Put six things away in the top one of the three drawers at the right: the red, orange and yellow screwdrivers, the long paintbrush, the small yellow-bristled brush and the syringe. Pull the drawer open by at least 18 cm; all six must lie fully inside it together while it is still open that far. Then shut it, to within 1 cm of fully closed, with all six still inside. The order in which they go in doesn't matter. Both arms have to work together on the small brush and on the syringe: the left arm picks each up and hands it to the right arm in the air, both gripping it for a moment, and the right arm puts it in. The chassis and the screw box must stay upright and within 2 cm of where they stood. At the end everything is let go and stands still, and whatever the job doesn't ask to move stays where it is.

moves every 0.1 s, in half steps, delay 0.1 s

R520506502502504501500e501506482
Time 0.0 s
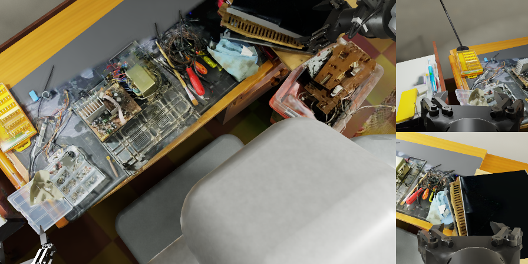C579 R560767365448581526544500590090e647676268 L407766250465555576591500541090e492721132

R564522506508514502500e498522436
R616546497512528507500e491544383
R634574471512536512500e476566346
R614592442508534514500e457580342
R568592429504528516500e449578367
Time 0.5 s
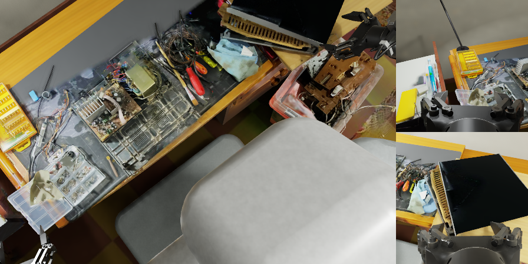C579 R583779361450575544560494580090e644684249 L407766250465555576591500541090e492721132

R530564446502520515500e457556412
R507530472499510509500e480526460
R501508494
hold
hold
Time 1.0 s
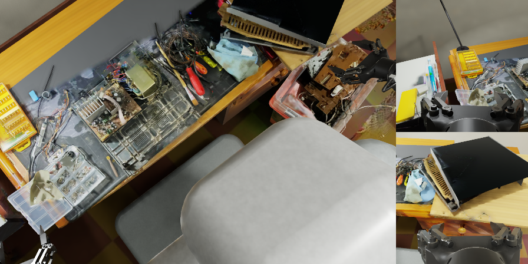C579 R587787355449571549567497574090e637696235 L407766250465555576591500541090e492721132

hold
R502514504502502501500e497510501
R508548514502506504500e494540506
R510594527504514505500e485576514
R499634532505516508500e476602525
R472656528504514509500e467616536
R451662524502510508500e461616546
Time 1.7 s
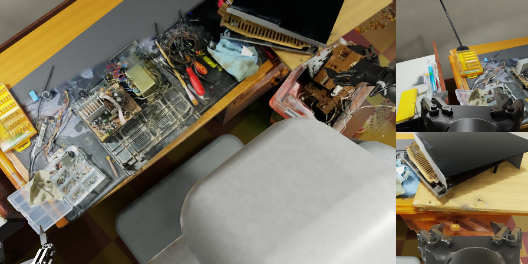C579 R588809360452568555573497568090e634708238 L407766250465555576591500541090e492721132

R429646521501504505500e459606550
R431616517e461584546
R448568513e474552531
R477526507e489522514
R495506504
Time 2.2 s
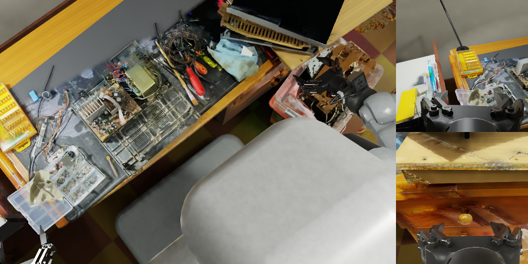C579 R575837363451566557575499566090e626729247 L407766250465555576591500541090e492721132

hold
hold
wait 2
R495508509502500501460
R489516514502500501460
R485520517500500500467
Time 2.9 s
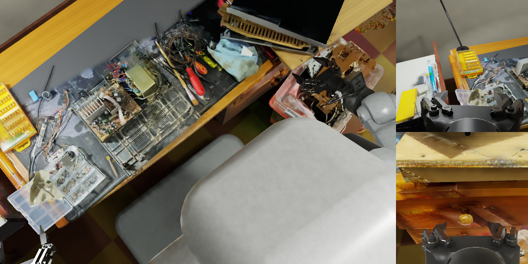C579 R575839364451565558576499565061e625731249 L407766250465555576591500541090e492720132

R483518520500500500486 Le484476484
R485518521500500500495 Le480470479
R487520518 L504504498
R487520518
R490514513
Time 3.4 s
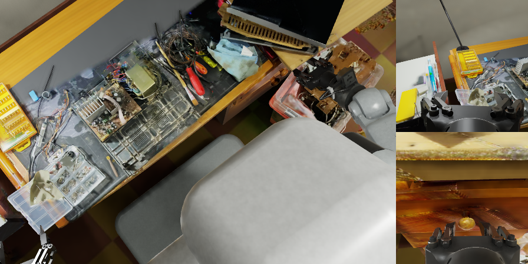C579 R571844369451565558576499565047e623735253 L407766249466555576591500541090e490718129

R496504507500500500460 Le480474483
R499500502500500500460 Le481476484
R500500500500500500465
R500500500500500500468
R500500500500500500468
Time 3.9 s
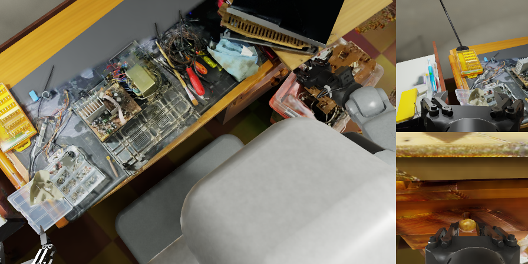C579 R570844369451565558576499565033e622736254 L407766250466555576591500541090e488716128

R500500500500500500468
R508500491
R516500481
R520500475
R521500473 Le479474485
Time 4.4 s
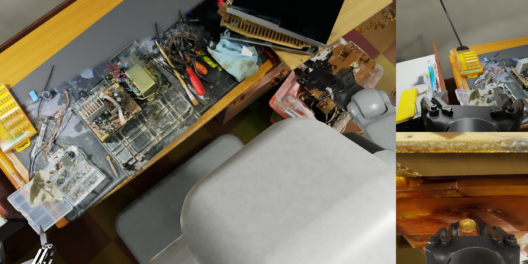C579 R572844367451565558575499566033e623735252 L407766250465554576591500541090e488715128

R524500472 Le476468481
R524500472 L503504499
R523500474
R521500473
R516500481 Le475468483
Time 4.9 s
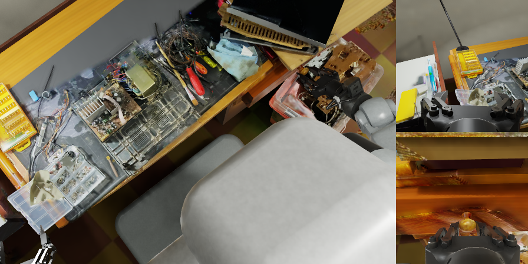C579 R576844361451565558575499566033e624732248 L407766250465555576591500541090e485711126

R516500481 Le472462481
R519500476
R524500472
R524500472
R523500474 Le478470487
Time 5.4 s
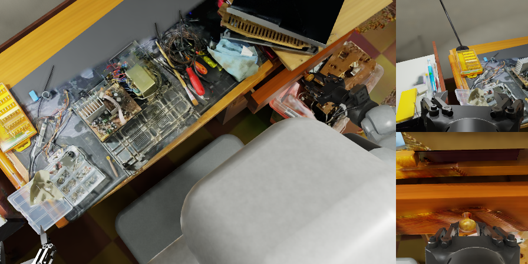C579 R580844356451565558575498566033e625729245 L407766250465555576591500541090e482708124

R524500472 Le474466485
R524500472
R524500472
R516500481
R516500481 Le480474490
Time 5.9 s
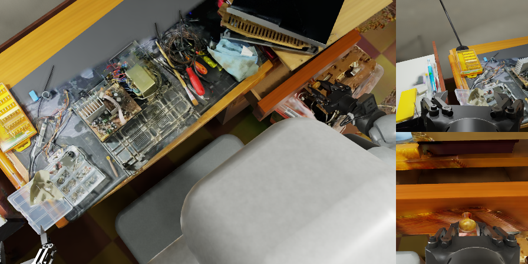C579 R584844351451565558575498566033e626727242 L407766250466555576591500541090e480704122

R518500478 Le478472489
R524500472
R524500472
R524500472
R524500472 Le484478492
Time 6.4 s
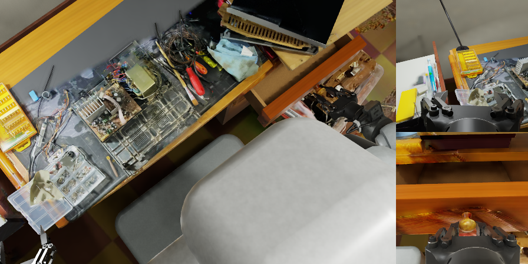C579 R588844346451565558575498566033e626724239 L407766250465555576591500541090e478701121

R524500472 Le481476493
R524500472
R517500480
R517500480
R519500476
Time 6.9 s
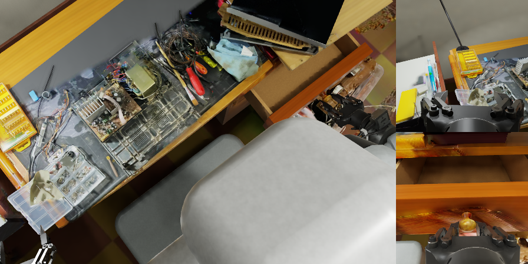C579 R592844341451565558575498566033e627722237 L407766250466555576591500541090e476699121

R525500470 Le486482496
R525500470 Le484480495
R524500472
R524500472
R525500470
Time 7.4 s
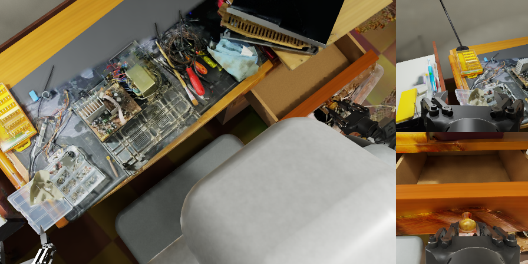C579 R596844335451565558575498566033e627720234 L407766250466555576591500541090e474697120

R525500470
R517500480
R517500480 L500498500500500500460
R521500477 L500498500500500500460e490486497
R525500470e508482495 L500500500500500500460e488486497
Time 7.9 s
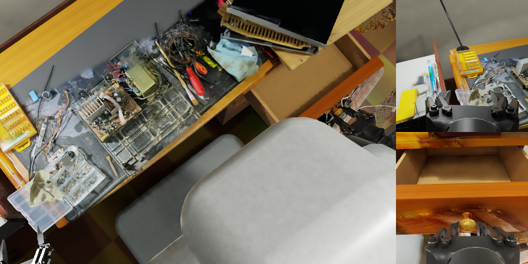C579 R600844330451565558575498566033e627718233 L406766250465554576591500541059e474696120

R525500470e509482496 L502500501500500500465
R525500470 L500500500500500500477
R524500472 L500500500500500500489
R524500472
R524500472
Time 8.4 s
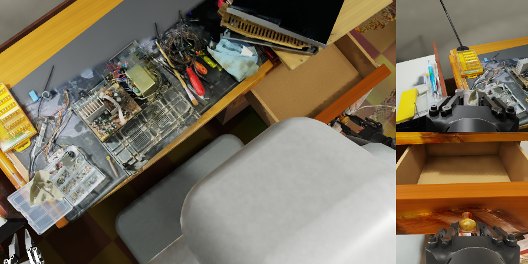C579 R604844325451565558575499566033e628715232 L407766250465555576591500541025e473695120

R518500478
R512500488500500500514
R506500494500500500514
R505500496498502499513
R503498499500502500505
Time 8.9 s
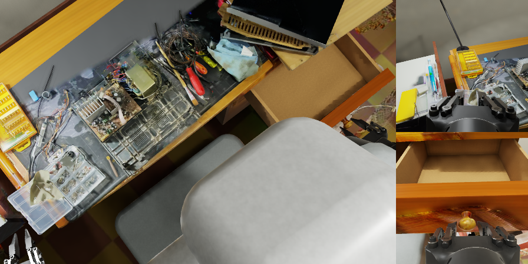C579 R607845322451565558575499566043e628715231 L407766250465555576591500541025e473695120

hold
hold
hold
hold
R502492497
R504484493
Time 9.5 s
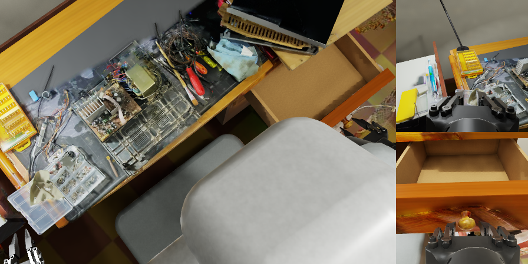C579 R607844322451565558576499565046e628714230 L407766250465554576591500541025e472695120

R506482490 Le492490498
R506484490 Le492490498
R506486490
R505486491e509480501
R504486493e511480502
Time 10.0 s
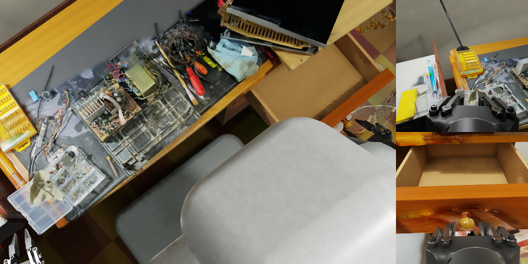C579 R609840320451565558576499565046e629710228 L407766250465554576591500541025e472694119

R503490495
R502490497
R502490497
R504490498
R503492499
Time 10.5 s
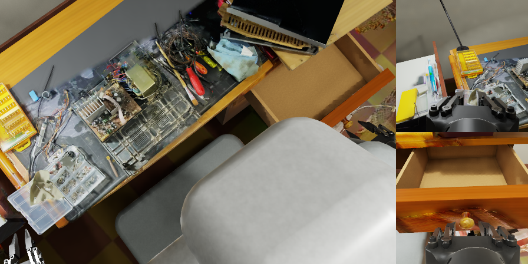C579 R610838318451565558576499565046e630707228 L407766250465555576591500541025e472694119

R501492498
R502490497
R502490497
R502492497
R502492497
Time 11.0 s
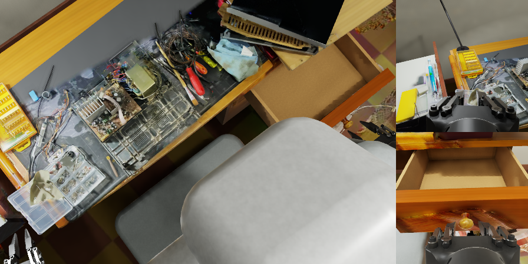C579 R610836318451565558576499565046e631705227 L407766250465554576591500541025e471694119

R502492497
R502492497
R502492497
R501494498
hold
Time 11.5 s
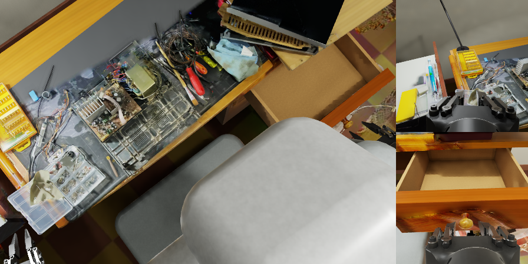C579 R611834317451565558576499565046e631704227 L407766250465554576591500541025e471694119

hold
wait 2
L499500502e496498500
L496500507e481494500
L493500512501500498500e462488501
L489502519500502496500e442482503
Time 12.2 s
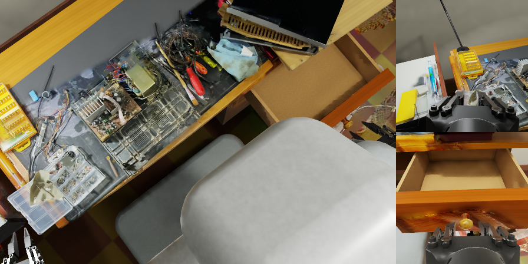C579 R611834317451565558576499565046e631704227 L406765251466554577591499541025e466692120

L484504523499502495500e426478507
L480506530498500496500e411474512
L483510536497500493500e399470521
L488516544496500491500e387468533
L486522550493500491500e379468547
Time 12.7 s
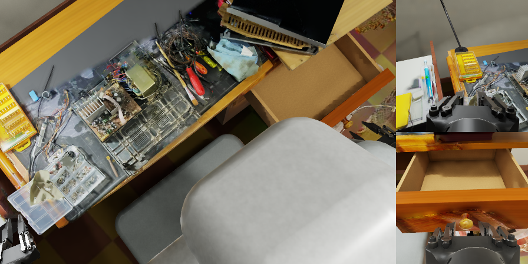C579 R611834317451565558576499565046e631704227 L402767260469557576591494542025e443686125

L495530555492500490500e375470561
L500534558490500489500e376474575
L512544558487498487500e379478589
L520550561484498488500e384482605
L533556557480498486500e393488618
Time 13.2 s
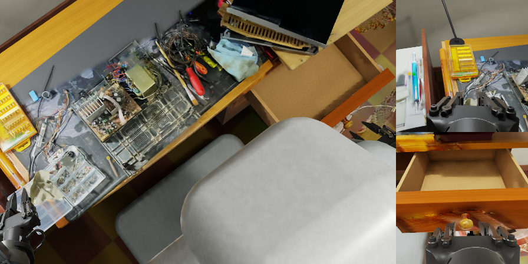C579 R611834317451565558576499565046e631704227 L403777275474568569589488545025e413680146

L543560553478498487500e404496626
L556564550477500488500e417502635
L564564541476500490500e431506638
L575564531473500491500e448514639
L580560522472502493500e462518638
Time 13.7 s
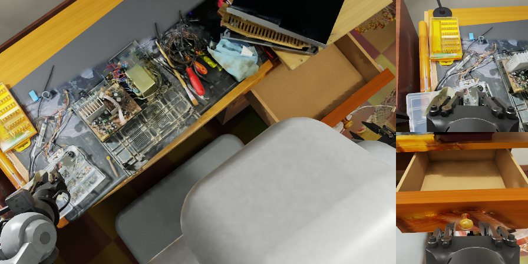C579 R611834317451565558576499565046e631704227 L418793286481584550586489550025e393680179

L583554517474502494500e475522632
L584550508475502495500e487524623
L582542500475504495500e496524612
L576534494476504497500e504522598
L564526494482504499500e508520584
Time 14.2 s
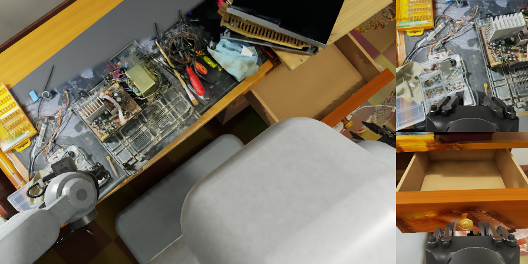C579 R611834317451565558576499565046e631704227 L438805287486594531586496550025e388685207

L555520491485504498500e510516564
L537516489488502500500e507514546
L521508496493502500500e507508527
L508502498e503504511
hold
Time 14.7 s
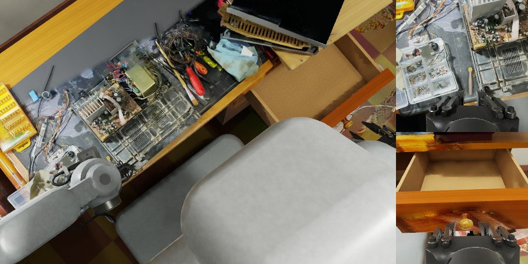C579 R611834317451565558576499565046e631704227 L449808285487597521587501549025e390689221

hold
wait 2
L498530503500500500490
L494560510500500500490
L490568508500498500493e512506549
L491538504499498502483e509492540
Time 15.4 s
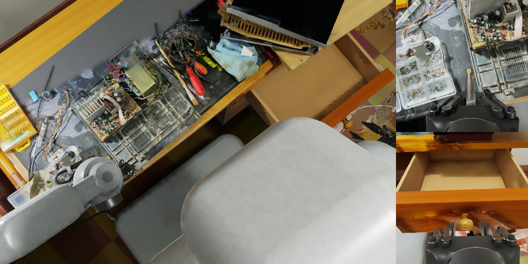C579 R611834317451565558576499565046e631704227 L449818286488597522587499549015e391691224

L490510501498500503485
L496500500500500500493
L497500501500500500494
L497500501500500500494
hold
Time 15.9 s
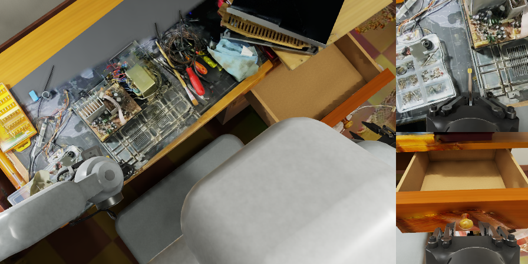C579 R611834317451565558576499565046e631704227 L448819286487597521587501549007e391688227

L499464497
L503430495
L507402500e489428484
L508392498e491422480
L503432499
L504478500
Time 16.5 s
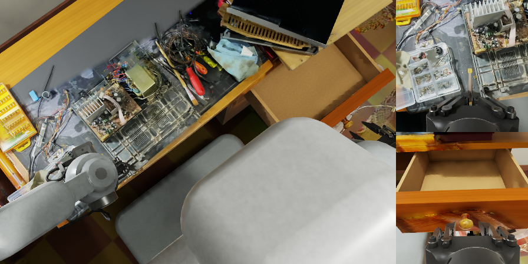C579 R611834317451565558576499565046e631704227 L448799286487597521587501549007e390678224

L504498498
hold
hold
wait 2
L504500509503506499494e501500503
L515498537509518501494e504500516
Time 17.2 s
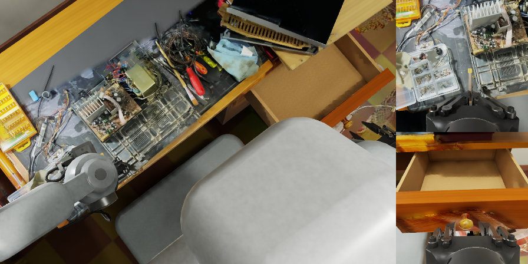C579 R611834317451565558576499565046e631704227 L449799286488597522588500548007e390677226

L531496570518534501494e510500538
L551496594522550502494e515500553
L567496598521562503494e519502565
L582494593520570505494e527502572
L591496582519574507494e530500574
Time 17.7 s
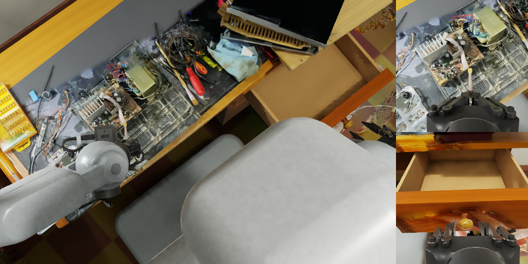C579 R611834317451565558576499565046e631704227 L464797306502591542600498500007e394677237

L592500564515574509494e535500574
L583506545511570513494e537502571
L569510529505562515494e538502562
L553510520502550515494e534504553
L536508517503536514494e526502539
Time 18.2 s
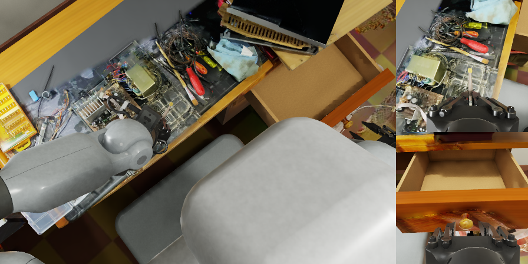C579 R611834317451565558576499565046e631704227 L483798315518588543581511443007e402677253

L524506510503522507494e516502524
L510504503499508502494e507502509
hold
hold
hold
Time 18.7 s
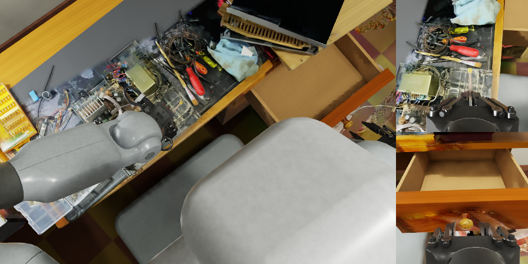C579 R611834317451565558576499565046e632701228 L485799316519589542575514435007e404677257

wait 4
R498482511499492497500e513482513
R481436535501472494500e543438544
R443390557502448489500e571390589
R387376542496428491500e575362628
R340390495489422496500e560364650
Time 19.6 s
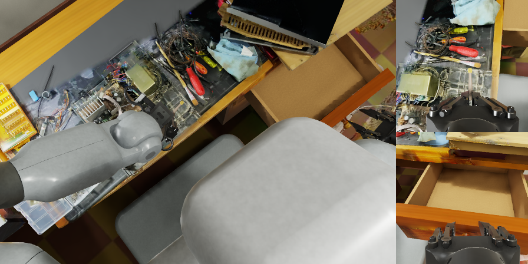C579 R600816325439568542553495585046e640688239 L485799316520589542575514435007e405677257

R335420448483430501500e536390643
R380454440485452502500e516432603
R449484465491480499500e505472550
R488498488498494499500
hold
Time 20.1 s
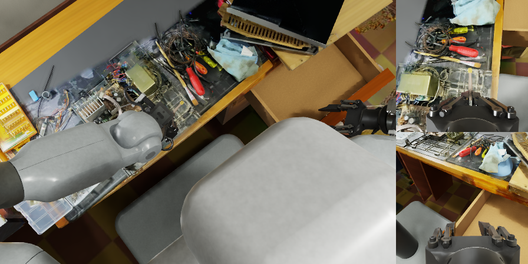C579 R576805316430570513522504597046e646671261 L485799316520589542575514435007e405677257

hold
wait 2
R498502503498498499500e501500510
R487502513499490497500e503502530
R471500529501480494500e503502558
R454498542502470489500e501504584
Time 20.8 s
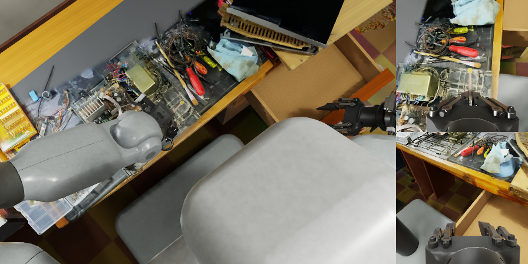C579 R575805318430571510518503598046e646671266 L485799316520589542575514435007e405677257

R431496550503460490500e495506609
R407492554506452490500e486510629
R388490552507448488500e474512645
R366484546508446491500e458516652
R348480533508444491500e443522654
